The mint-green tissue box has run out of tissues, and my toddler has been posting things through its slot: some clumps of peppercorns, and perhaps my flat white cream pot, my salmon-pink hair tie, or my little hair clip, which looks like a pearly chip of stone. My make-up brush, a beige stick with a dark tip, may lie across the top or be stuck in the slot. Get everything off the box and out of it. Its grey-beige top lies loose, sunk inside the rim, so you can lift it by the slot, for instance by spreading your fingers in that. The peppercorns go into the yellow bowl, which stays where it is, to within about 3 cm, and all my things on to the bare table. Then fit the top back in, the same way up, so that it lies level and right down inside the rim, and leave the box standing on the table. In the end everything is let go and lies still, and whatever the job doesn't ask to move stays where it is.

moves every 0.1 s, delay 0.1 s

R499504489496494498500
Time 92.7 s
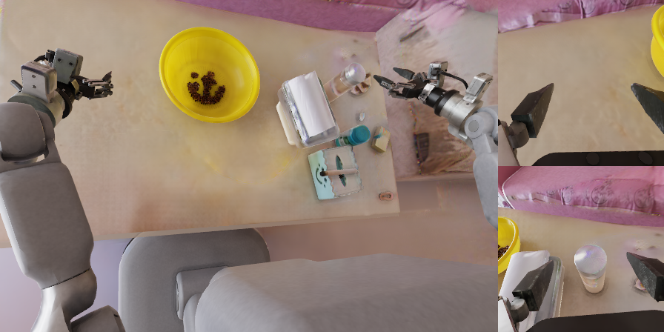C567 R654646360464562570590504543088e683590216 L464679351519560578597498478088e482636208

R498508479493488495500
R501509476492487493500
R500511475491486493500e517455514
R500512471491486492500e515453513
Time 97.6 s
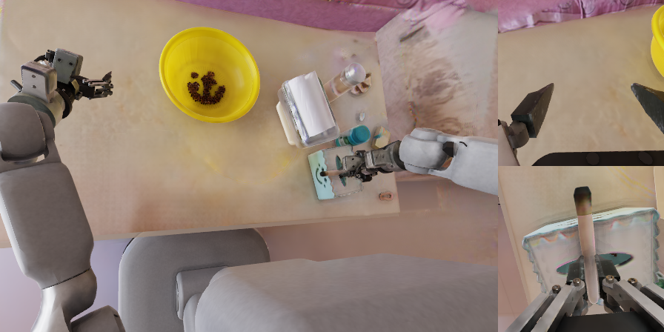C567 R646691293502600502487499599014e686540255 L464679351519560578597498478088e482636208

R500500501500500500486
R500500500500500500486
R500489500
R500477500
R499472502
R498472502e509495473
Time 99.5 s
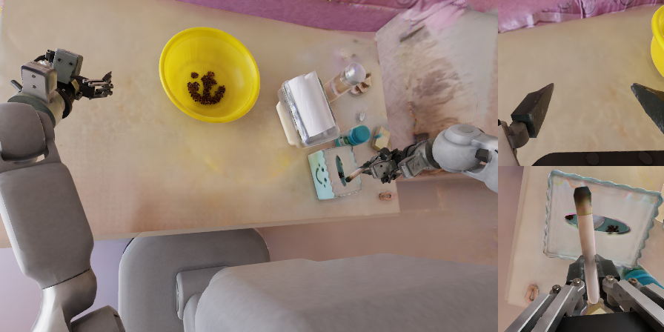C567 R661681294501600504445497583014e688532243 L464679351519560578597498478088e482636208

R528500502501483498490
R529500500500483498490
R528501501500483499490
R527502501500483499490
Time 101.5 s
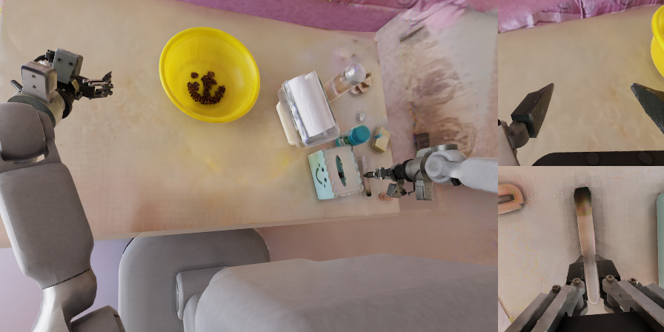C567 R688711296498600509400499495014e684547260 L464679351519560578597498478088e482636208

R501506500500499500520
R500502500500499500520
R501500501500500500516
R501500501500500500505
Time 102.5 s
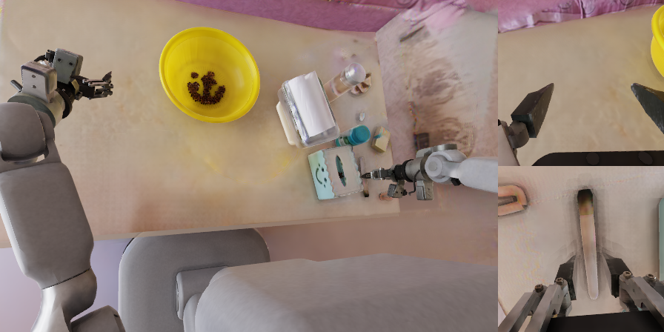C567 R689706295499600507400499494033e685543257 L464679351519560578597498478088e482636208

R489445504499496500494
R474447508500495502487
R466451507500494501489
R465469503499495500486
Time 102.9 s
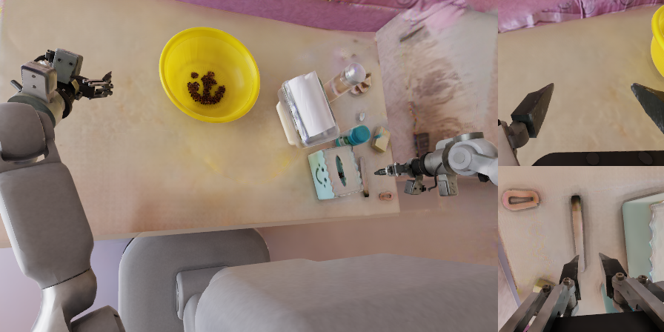C567 R682688296498600505401499488022e687533247 L464679351519560578597498478088e482636208

R464487500499496500491e490484515
R461496498498497500495e491492517
R474497499499497500500
R473500498499497501500
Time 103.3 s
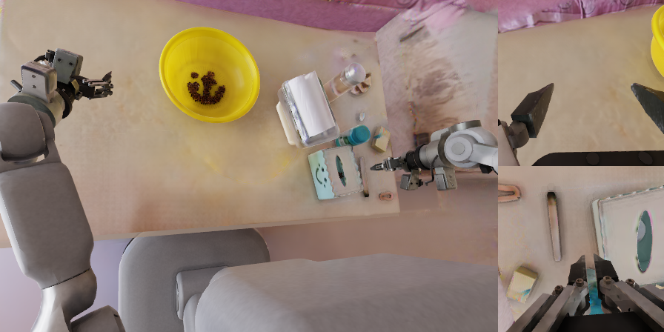C567 R668682297498600503401499483011e683525253 L464679351519560578597498478088e482636208

R472502499
R468501499499498501500e491499519
R474501498499497500500e489496521
R485501498
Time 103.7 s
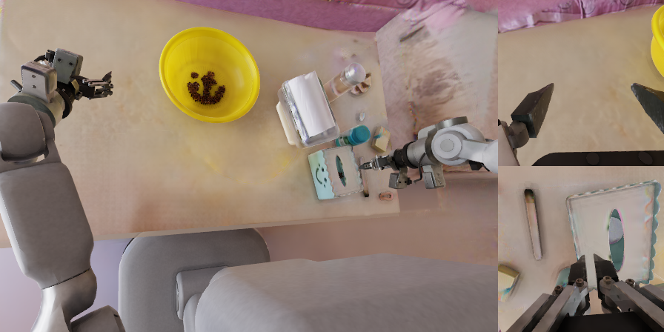C567 R658682297499600502402499480011e682525257 L464679351519560578597498478088e482636208

R487501498499499500494
R488501499499500500494
R488501500
R490501499500499500500
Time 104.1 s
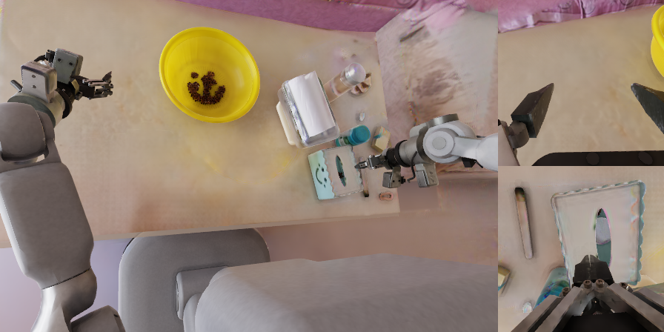C567 R653683297499600501402499480002e680525261 L464679351519560578597498478088e482636208

R491500499e493496509
R491500499e493496510
R493500498499499500500
R493501498
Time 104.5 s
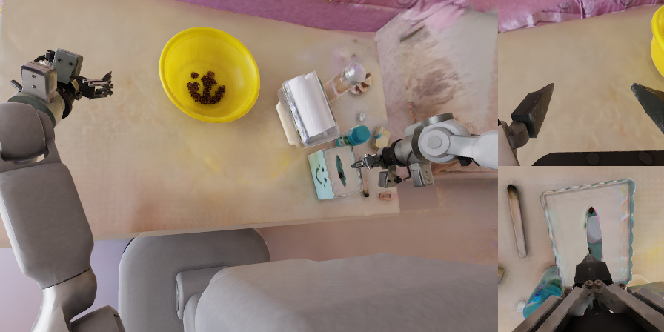C567 R650683297499600501402499479002e678524264 L464679351519560578597498478088e482636208

R496500500
R498500499
hold
hold
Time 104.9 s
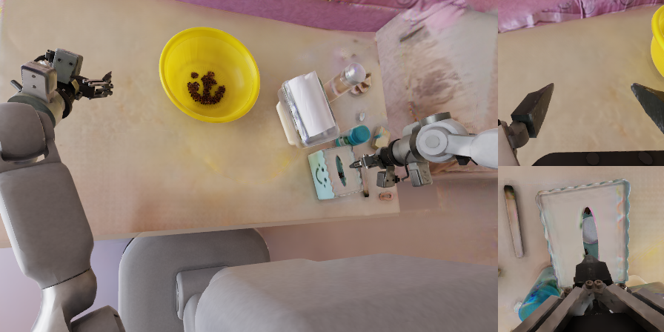C567 R649683297499600501402499479002e678525265 L464679351519560578597498478088e482636208

R498510497
R497520495
R499521494
R500517496499499500500
R500514498
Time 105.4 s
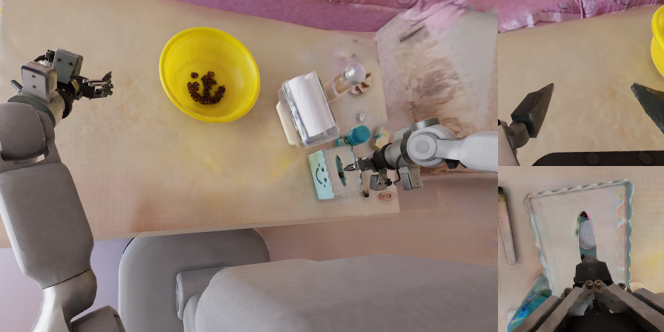C567 R648689296498600501402499479002e677529268 L464679351519560578597498478088e482636208

R500513500
R500512500
R501512500
R501508499500500500533
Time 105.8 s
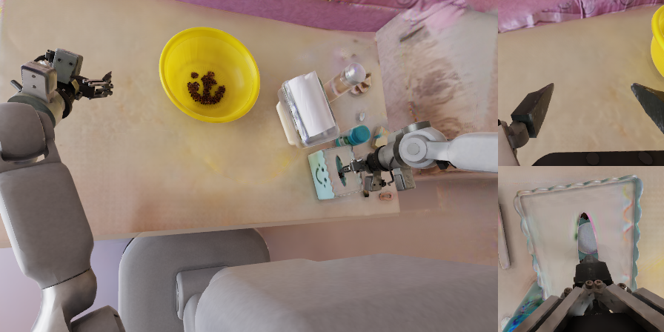C567 R648694295498600501402498478002e676533271 L464679351519560578597498478088e482636208

R501503499500500500533
R500500501501500500523
R500500501501500500517
R500500501500500500517
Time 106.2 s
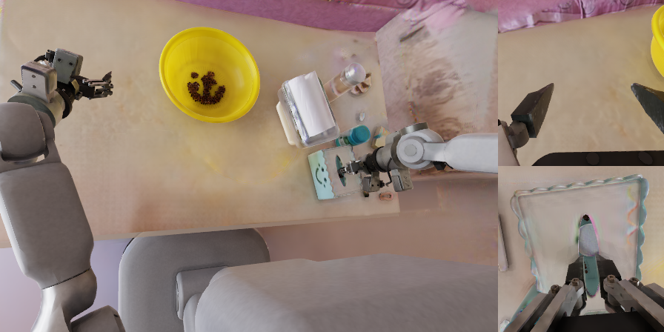C567 R648696295498600501402499478016e676534272 L464679351519560578597498478088e482636208

R500500501500500500517
R500495501500500500517
R500490501500500500517
R500486500500500500518
R501485499500500500517
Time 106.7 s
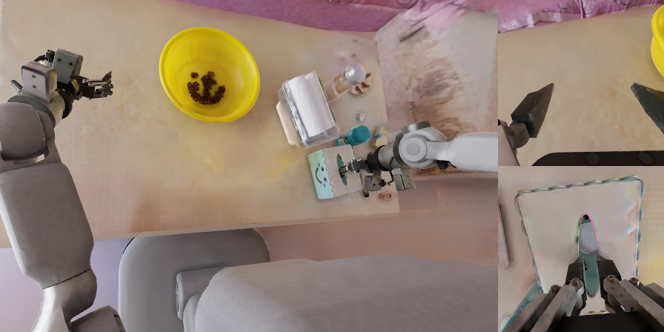C567 R647693296498600501402499478016e676532271 L464679351519560578597498478088e482636208

R500479499500500500517
R500474499500500500518
R500483500500500500517
R500494500500500500517
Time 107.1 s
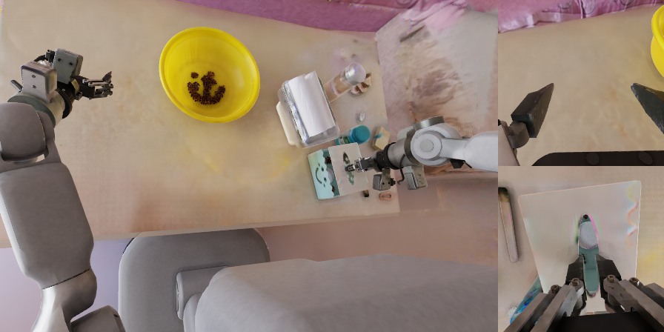C567 R647685296498600501403498478016e678527266 L464679351519560578597498478088e482636208

R501499498500500500517
R501500498500500500517
R500500498500501500518
R500500499500500500517
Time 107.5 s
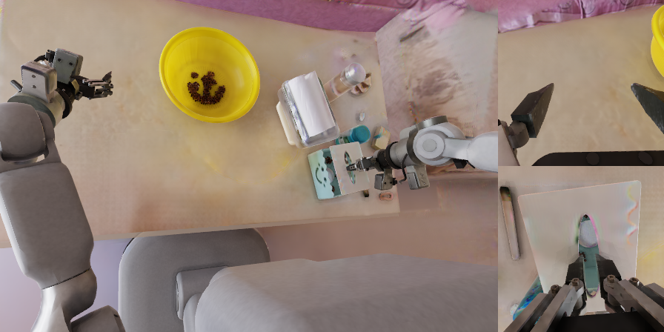C567 R648684296498600501402499478016e678526265 L464679351519560578597498478088e482636208

R500500499500500500517
R500500500500500500517
R500500500500500500518
R486500495500500500517
R472499489500500500518
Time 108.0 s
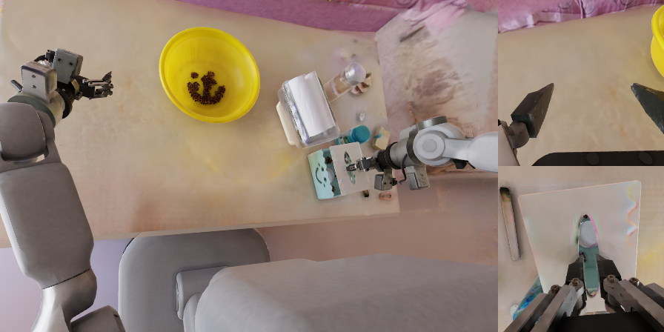C567 R647684295499600502402499479016e678526265 L464679351519560578597498478088e482636208

R476499491499499501517
R476500491499499501517
R471500490500500500517
R462499485500499500517
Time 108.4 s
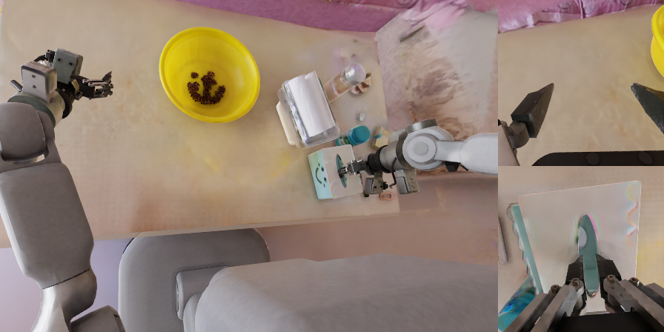C567 R638684292499600501402499479016e676527268 L464679351519560578597498478088e482636208

R475499490499498500517
R475500490499498501517
R471500489500500500517
R463499485499499501518
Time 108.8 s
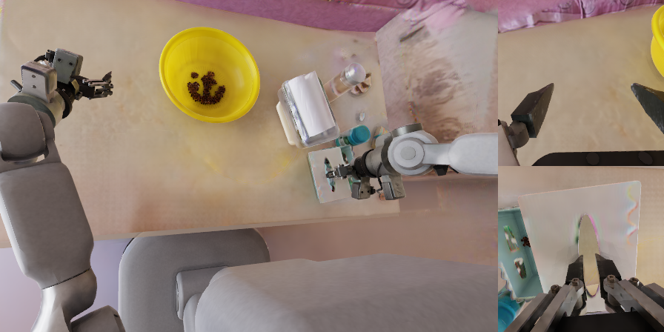C567 R625684288499600501402499479016e673529274 L464679351519560578597498478088e482636208

R475499490499498501518
R478507491500499500517
R474515490500500500517
R470517486499498501517
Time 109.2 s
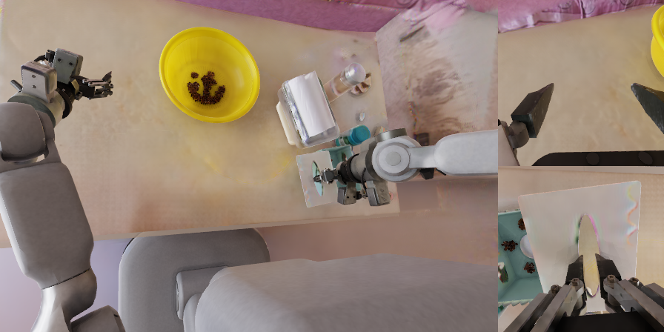C567 R616685285499600502402499479016e668533281 L464679351519560578597498478088e482636208

R483525491499498500518
R493534496499499500517
R498536498500500500517
R499524498500500500517
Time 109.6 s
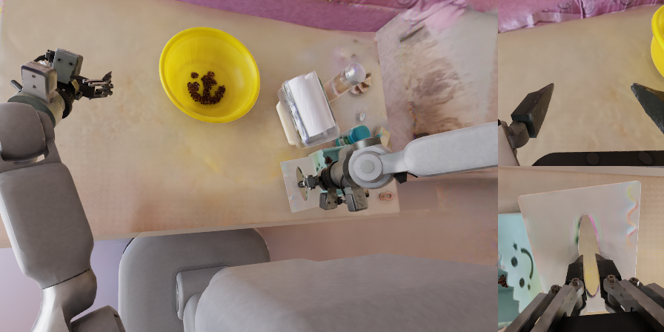C567 R610696283498600501402498478016e662542289 L464679351519560578597498478088e482636208

R499520498499500500517
R498520501500499500517
R499520500500499500518
R499516499500500500517
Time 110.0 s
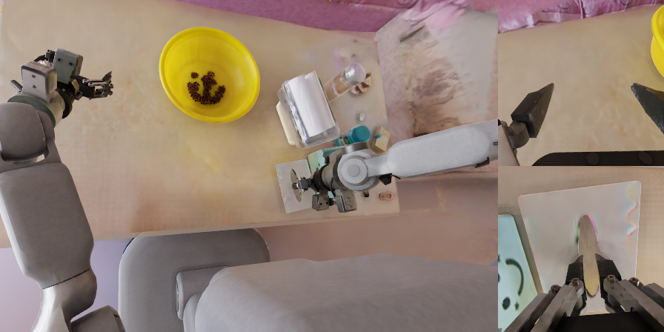C567 R610704283498600501402498478016e658549292 L464679351519560578597498478088e482636208

R499512500500500500517
R498509500500500500518e490506507
R498509501500500500518e489504507
R500509500500499500517
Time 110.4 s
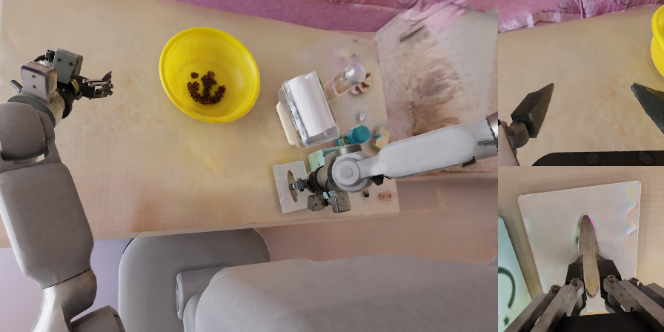C567 R610709283498600501402498479016e656553294 L464679351519560578597498478088e482636208

R501506499500499500518
R501506498500500500517
R500507499500500500517
R499507500500499500517e489503507
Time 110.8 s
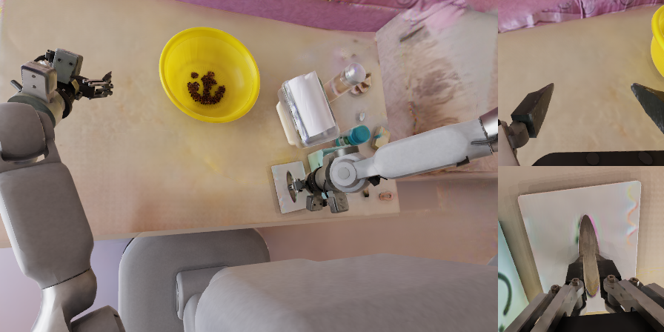C567 R610711283498600501402498479016e654555295 L464679351519560578597498478088e482636208

R498504501500499500517e489501506
R500501500500499499517
R500500501500500500517
R499500500500500500517
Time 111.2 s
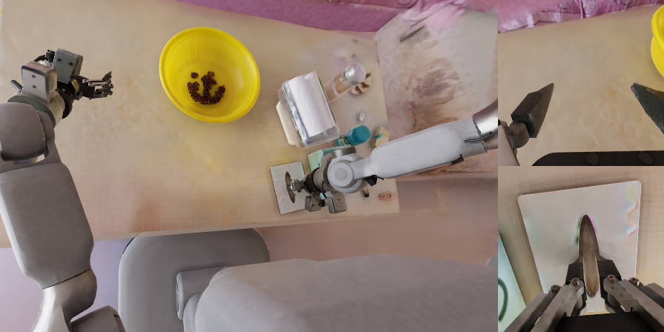C567 R610713282498600501402499478016e652555297 L464679351519560578597498478088e482636208

R500500500500500500490
R500501500500500500490
R500501500500500500492
hold
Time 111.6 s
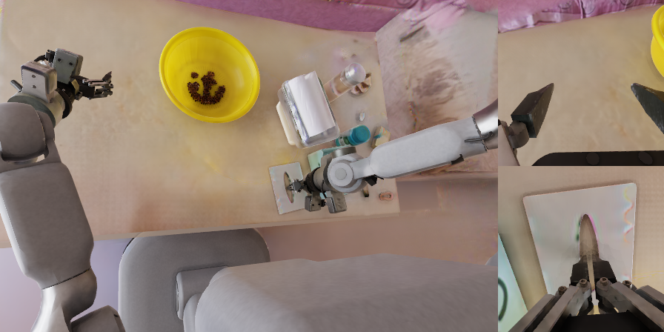C567 R610713283498600501402499478006e652555297 L464679351519560578597498478088e482636208

hold
R500500500
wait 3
R500488500
R500475500
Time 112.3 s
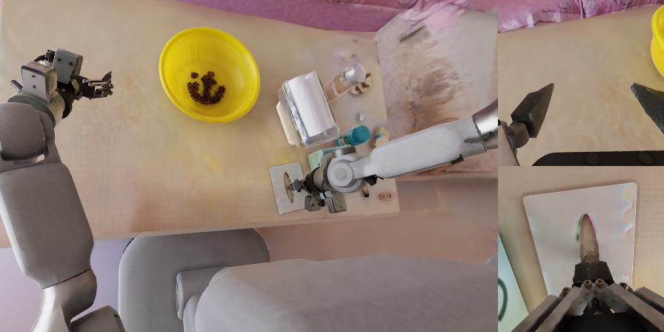C567 R610712283498600501402499478003e653554296 L464679351519560578597498478088e482636208

R502461501500502500508
R504453502500505500508
R506447505501506501515
R509445507501506501512
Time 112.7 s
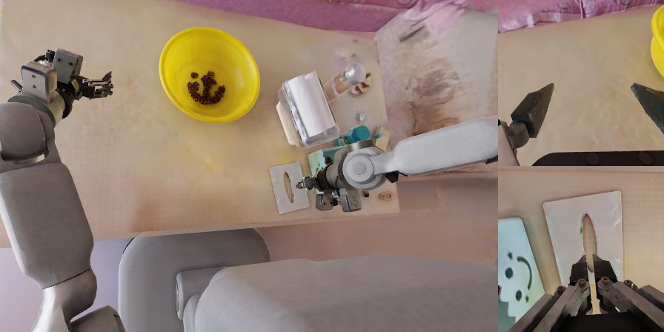C567 R611696283499600500402499482011e659542291 L464679351519560578597498478088e482636208

R523454514501508500520
R535465521501509500515
R538481521501508500519
R535492521502506500513
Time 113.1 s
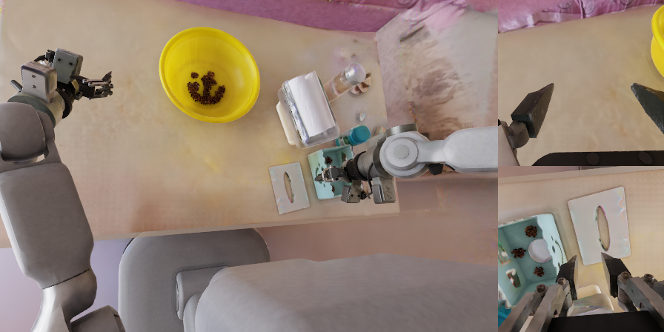C567 R622680287498600500400498492033e670526277 L464679351519560578597498478088e482636208

R535497519501505500508e510491482
R522499512500503500500e505494491
R523499513501503499510
R525500512500503500510
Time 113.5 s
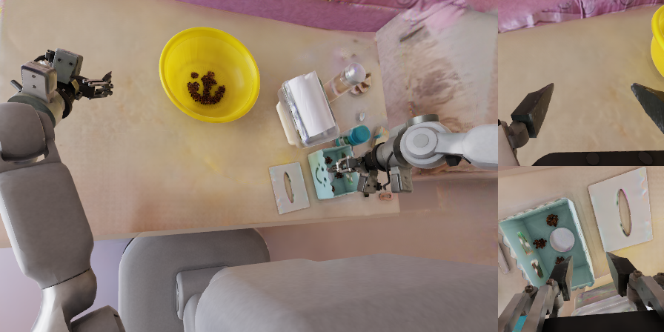C567 R633679293498600501400498497044e674523270 L464679351519560578597498478088e482636208

R527500513500504500507
R522499512501503500500
R514499508
R511500505500502500506
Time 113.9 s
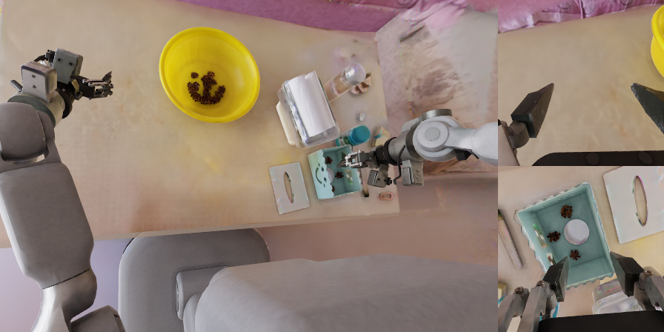C567 R642679297498600501400498501053e676522266 L464679351519560578597498478088e482636208

R510500505500502500506
R510500505500502500505
R508500504
R507500503
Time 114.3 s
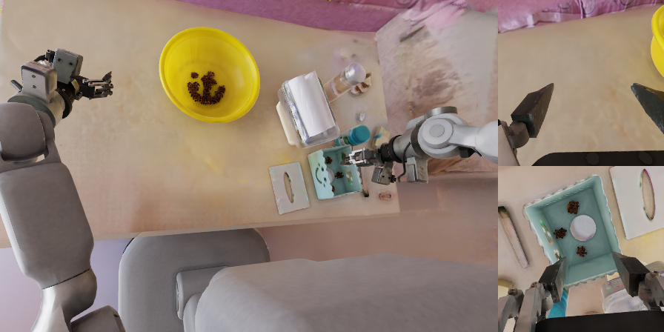C567 R646679299498600501400498503059e677522265 L464679351519560578597498478088e482636208

R507500503
R507500503500501500500
R507500503
R503500502
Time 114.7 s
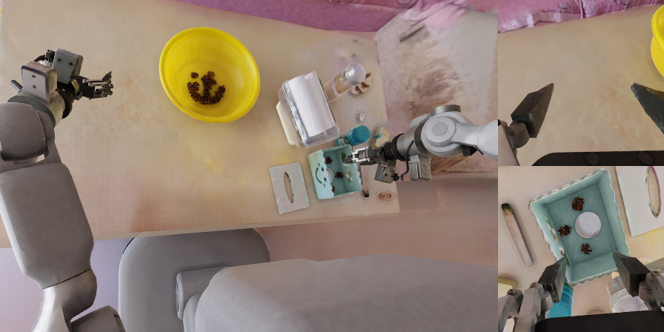C567 R649679300498600501400498504059e677522264 L464679351519560578597498478088e482636208

R501500500
hold
hold
R500510493495497500496
R501520486491494501500
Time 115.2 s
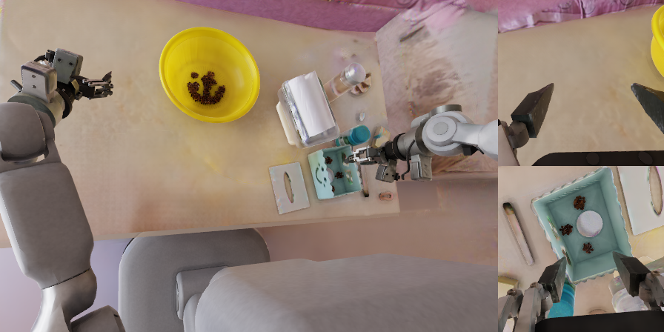C567 R649680299498600500400498503059e676523265 L464679351519560578597498478088e482636208

R503527485488492501492
R503529483487492501494
R502518491493495500500
R502516491494496500494e481509524
